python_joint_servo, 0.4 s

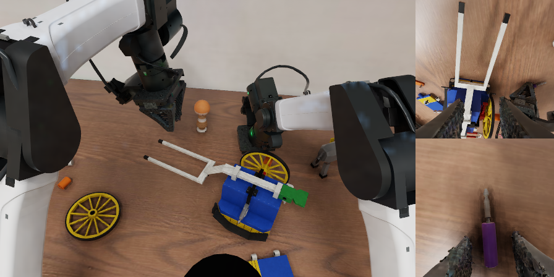R joints 20 131 89 -19 3 5, 507 -86 14, 48 10 -87, 23 -97 1, 36. L joints -14 125 125 -88 14 -95, 395 104 185, -4 -23 -97, 98 -18 1, 31. Camera -25 2 567, 70 4 -71, 9 -100 3
right.servo_j([0.343, 2.284, 1.552, -0.325, 0.047, 0.089])
right.gripper.move(0.036)
left.servo_j([-0.237, 2.174, 2.175, -1.543, 0.245, -1.656])
left.gripper.move(0.031)

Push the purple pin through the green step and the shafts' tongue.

right.servo_j([0.344, 2.288, 1.564, -0.322, 0.047, 0.076])
right.gripper.move(0.004)
left.gripper.move(0.032)
